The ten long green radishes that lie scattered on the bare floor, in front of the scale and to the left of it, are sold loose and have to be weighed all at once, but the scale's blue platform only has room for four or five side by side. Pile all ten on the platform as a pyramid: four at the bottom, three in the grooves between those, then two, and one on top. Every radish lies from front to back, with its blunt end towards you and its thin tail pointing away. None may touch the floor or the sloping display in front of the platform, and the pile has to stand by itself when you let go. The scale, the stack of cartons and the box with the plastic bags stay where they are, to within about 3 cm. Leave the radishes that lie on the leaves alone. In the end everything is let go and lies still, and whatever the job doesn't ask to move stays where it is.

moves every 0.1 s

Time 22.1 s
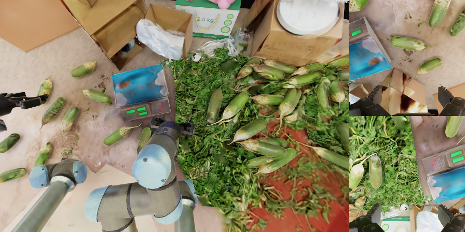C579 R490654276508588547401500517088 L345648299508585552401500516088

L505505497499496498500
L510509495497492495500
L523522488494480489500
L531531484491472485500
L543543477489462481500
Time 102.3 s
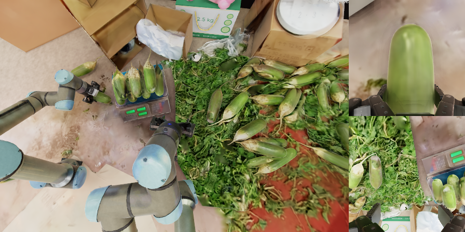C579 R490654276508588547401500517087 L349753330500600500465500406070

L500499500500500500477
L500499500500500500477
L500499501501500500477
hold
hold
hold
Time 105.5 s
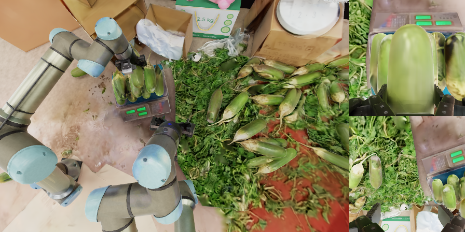C579 R490654276508588547401500517087 L435691346499600504402500480070

L505501504
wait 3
L500506500
L500511500
L500522500
L500527501
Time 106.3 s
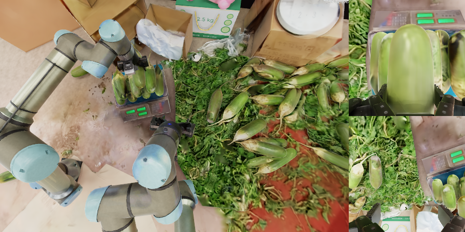C579 R490654276508588547401500517087 L435696347499600504402500481070

L500529500
L500526500
L500518500
L500512500
L500505501
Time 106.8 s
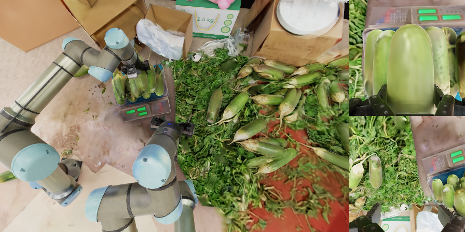C579 R490654276508588547401500517087 L435705347499600504402500481070

L500503500
L500502501500499500514
L500502501500499500507
L500502501500500500507
hold
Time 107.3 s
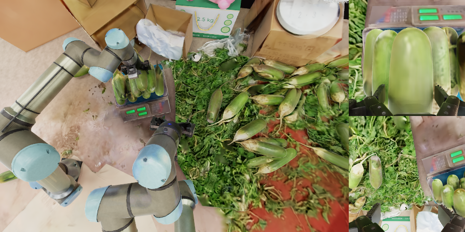C579 R490654276508588547401500517087 L435705347499600504402500481078

hold
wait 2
L500495500
L500489499
L496477498500499500500
L492469497
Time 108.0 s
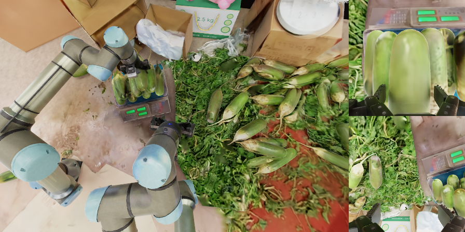C579 R490654276508588547401500517087 L435701347499600503402499481077

L478468491501495500500
L466474486501493500500
L447488478500489499511
L438497476500489499511
L430505472500487499510
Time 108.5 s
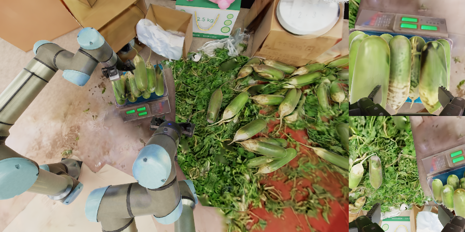C579 R490654276508588547401500517087 L414695338499600503405500467088

L430505472500487499500
L429505472500486499500
L430506472500487499500
L430506472500487500500
L430506472500487499500
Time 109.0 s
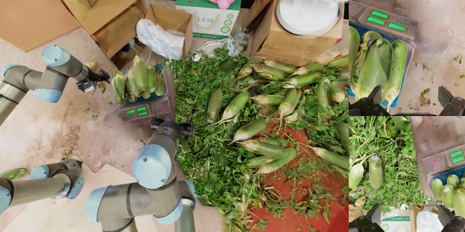C579 R490654276508588547401500517087 L382698325499600503414500448088

L430506473500486499500
L430506472500486499500
L430506472500487500500
L430506472500487500500
L430507472500487499500
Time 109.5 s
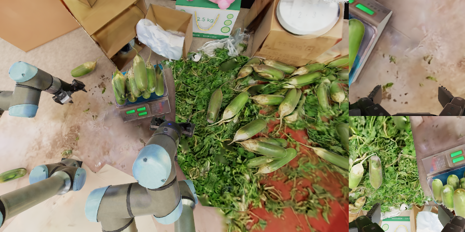C579 R490654276508588547401500517087 L350701313499600502427501431088

L430507472500486499500
L430507472500487499500
L430507472500487500500
L430507472500487500500
L430507472500486500500
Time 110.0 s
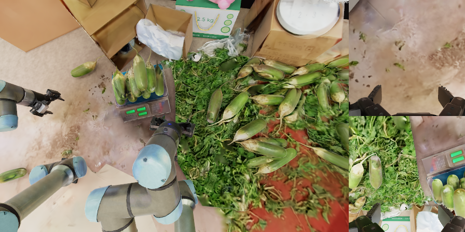C579 R490654276508588547401500517087 L318705300499600502444501417088

L430507472500487499500
L431508472500487499500
L430508471500487500500
L431508472500486500500
L433508468500487500500
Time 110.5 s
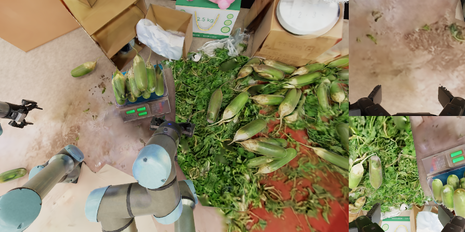C579 R490654276508588547401500517087 L286709286499600502463501407088

L436509465500487499500
L443510455500487500500
L449511450500486500500
L455512443500487500500
L456513441500487500500
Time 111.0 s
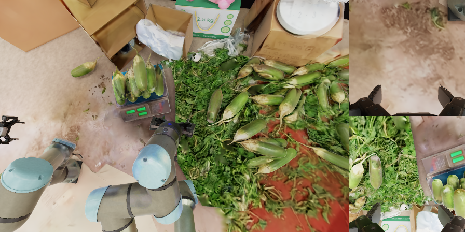C579 R490654276508588547401500517087 L261714264500600501483501401088

L458514438500487500500
L458514439500486500500
L458514439499487500500
L457514439499487500500
L457514438500487500500
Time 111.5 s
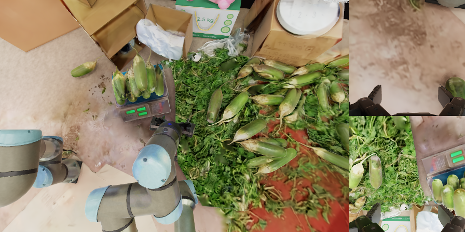C579 R490654276508588547401500517087 L242720236499600500504500400088

L457514438500486500500
L458514439500487500500
L457513439499487500500
L460516443500488500500
L463519448500488500500
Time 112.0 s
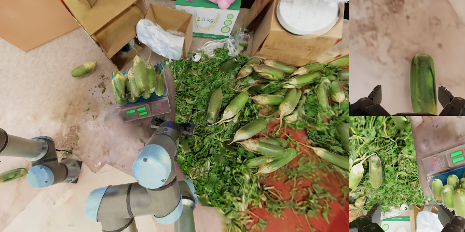C579 R490654276508588547401500517087 L224727209500600500525500403088

L473523462500492500500
L480525473500494500500
L491521488
L497518495
L500508500
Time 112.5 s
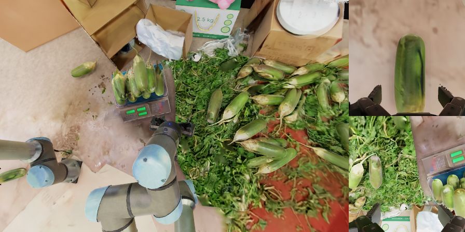C579 R490654276508588547401500517087 L217737200500600500531500405088

L500504500
hold
hold
L501505500
L502510500
L503522500500501500500
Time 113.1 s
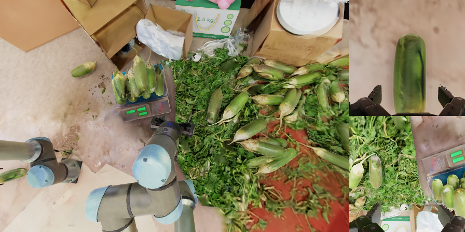C579 R490654276508588547401500517087 L218739199500600500531500405088

L503529500
L503532500
L502529500
L500521500
L500514500
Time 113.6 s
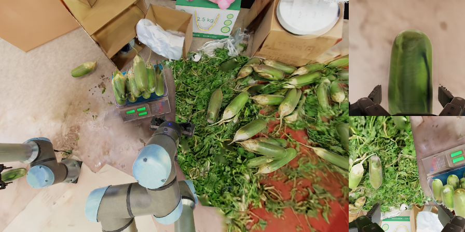C579 R490654276508588547401500517087 L218752199500600500531500405088

L500505500
hold
L500499500500501500460
L500499500500501500460
L500499500500501500460
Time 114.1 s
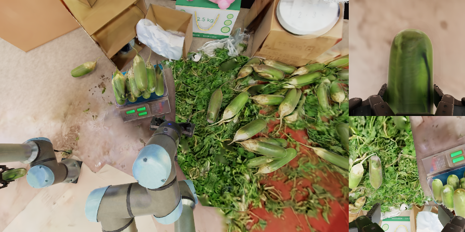C579 R490654276508588547401500517087 L219752199500600500530500405069

L499499500500500500477
L499499500500500500477
L499499500500500500476
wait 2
L500493500
L500488500
L500473500
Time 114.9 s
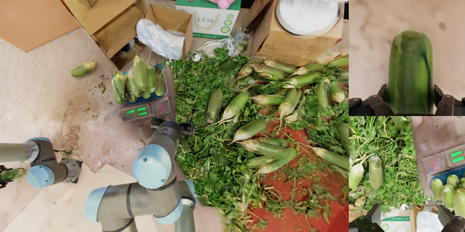C579 R490654276508588547401500517087 L219749200500600500530500405070

L500463501
L506454509500502501490
L512455517500504500490
L524463534500508500490
L530471545500510500490
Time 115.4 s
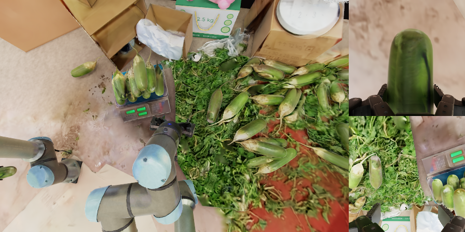C579 R490654276508588547401500517087 L224731208500600500524500403070

L539480557500512500490
L542483561500513500490
L544485564500514500490
L544485563500514500490
L544485563501514500490
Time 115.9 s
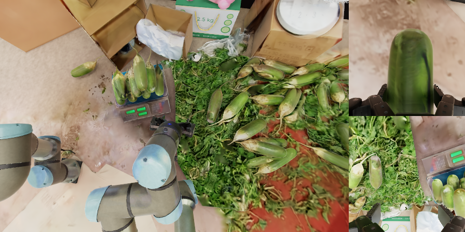C579 R490654276508588547401500517087 L243723236500600500503500400070

L544485563501514500490
L543484564501514501490
L543483563500513501490
L544483563500513500490
L544484562500514500490
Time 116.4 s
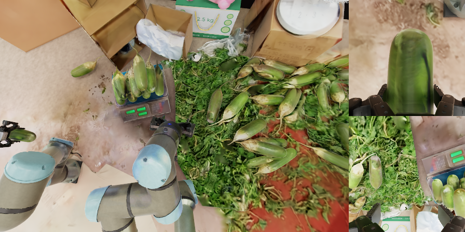C579 R490654276508588547401500517087 L262716265499600501481501402070

L548486558500514500490
L551486553500514500490
L559486542500514500490
L565488534500514500490
L571489526500514501490
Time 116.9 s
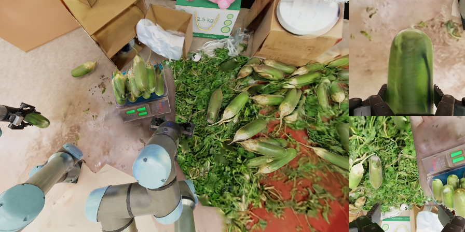C579 R490654276508588547401500517087 L288709286500600502459501409070

L572489525500513501490
L573489523500514500490
L574489523500514500490
L574489523500514500490
L574489523500513501490
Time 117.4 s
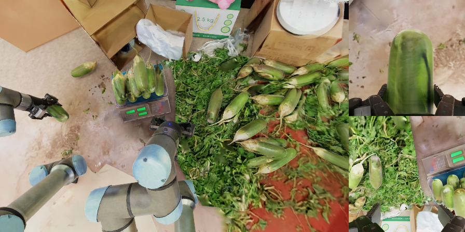C579 R490654276508588547401500517087 L322704297499600502440501420070

L573489523501513501490
L574489523501514501490
L574489523500514500490
L574489524500514500490
L574490523500514500490
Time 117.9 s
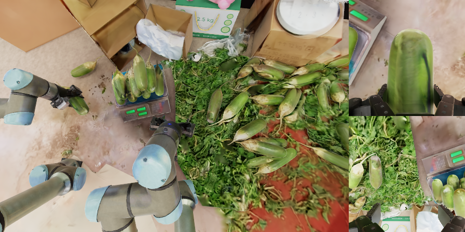C579 R490654276508588547401500517087 L355699308499600503424501435070

L574490523500514501490
L574490523500514501490
L574490523500514501490
L574490523500514501490
L573490524500513501490
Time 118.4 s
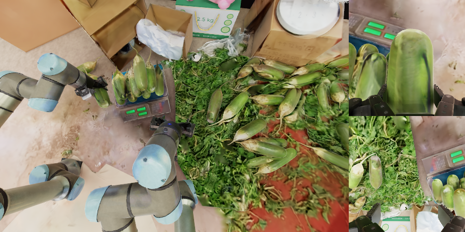C579 R490654276508588547401500517087 L389694319499600503412501453070

L566491530500513501490
L560493536500514500490
L544496543500513501490
L534498545500511501490
L518500537500507501490
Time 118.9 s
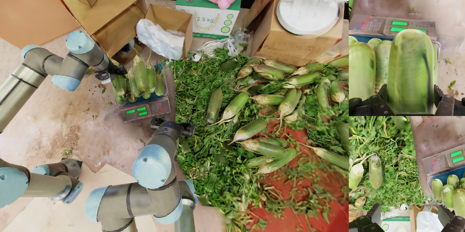C579 R490654276508588547401500517087 L412691336499600504404500471070

L511501527500506500490
L503502512
L501501506
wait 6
L499505500
L499510501
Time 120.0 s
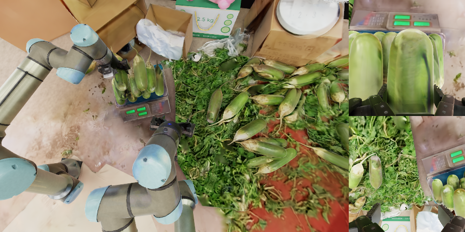C579 R490654276508588547401500517087 L413692341499600504403500475070

L499522501
L499529501
L499531500
L499526500
L500517500
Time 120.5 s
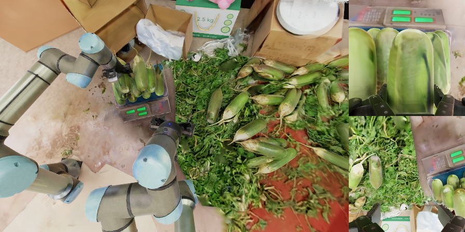C579 R490654276508588547401500517087 L413703342499600504403500475070

L499511499
L500505500
L500503499
L500501500500499500514
L500501500500499500507
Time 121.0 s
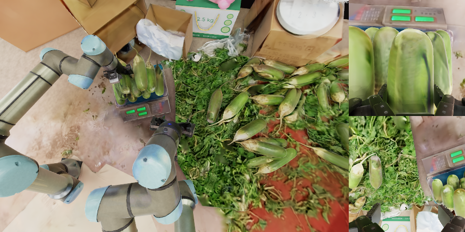C579 R490654276508588547401500517087 L413705341499600504403500474072

L500501500500500500507
hold
hold
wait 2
L500495500
L500489500
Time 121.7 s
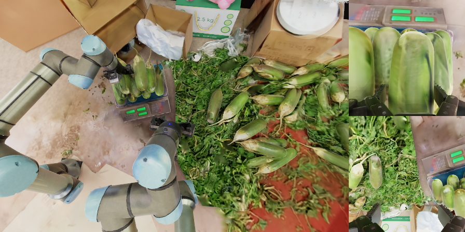C579 R490654276508588547401500517087 L413705341499600504403500475077

L496476501500501500500
L492467503500503500500
L477466510500509500500
L465471515500513500500
L446483522500520500511
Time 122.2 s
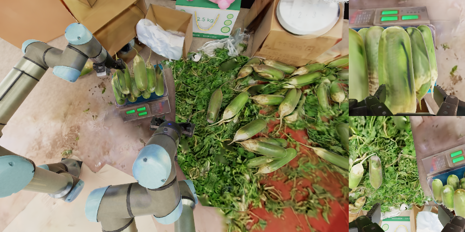C579 R490654276508588547401500517087 L404693345499600503401499487077

L437490525500523500511
L431503527499527501510
L432508527499527501500
L434519526499527501500
L435525525499527500500
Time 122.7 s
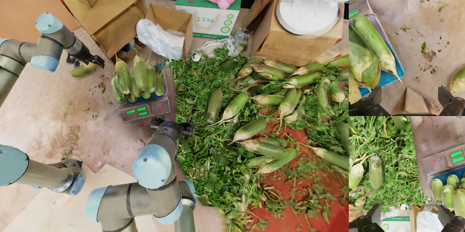C579 R490654276508588547401500517087 L373697357499600502404498528088

L437533524499527500500
L438536525499527500500
L438538524499526500500
L438538525499527500500
L438538524499527500500
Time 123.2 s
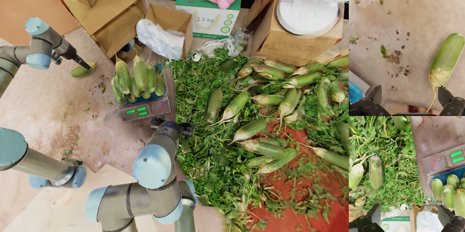C579 R490654276508588547401500517087 L345713368500600501424499565088

L439538525499527500500
L443539522499524500500
L447541521499523500500
L461538516500517500500
L472537511500512500500
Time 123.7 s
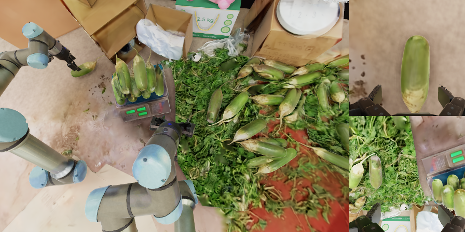C579 R490654276508588547401500517087 L322731377500600500451500587088

L487527505500505500500
L494521502
L499509500
L500505500
hold
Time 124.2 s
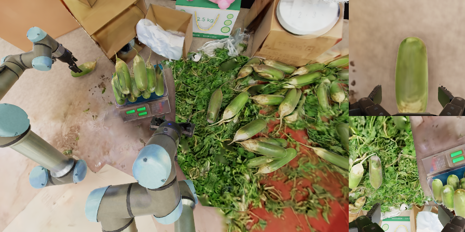C579 R490654276508588547401500517087 L319738378500600500454500589088

hold
L498505501
L497510501
L495521502
L495528502
L496532502
L498529501
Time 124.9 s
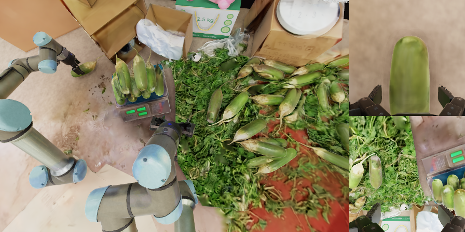C579 R490654276508588547401500517087 L318748379500600500454500589088

L499521500
L499514500
L499506500
L499502500
L500499500500500500460
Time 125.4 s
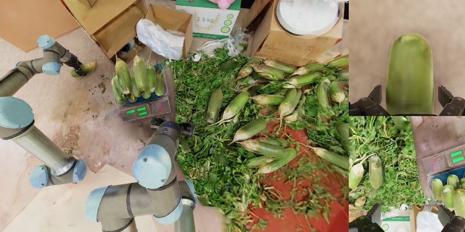C579 R490654276508588547401500517087 L318753379500600500454500589087

L500499500500500500460
L500499500500500500461
L500499500500500500478
L500499500500500500477
L500499500500500500477
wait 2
L498494498
L497490495
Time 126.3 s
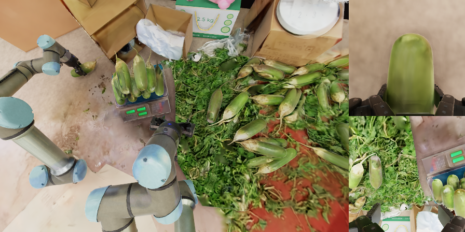C579 R490654276508588547401500517087 L317752378500600500454500589070

L495479487
L494473480
L498461470500499500490
L503456465500498500490
L514450458500496500490
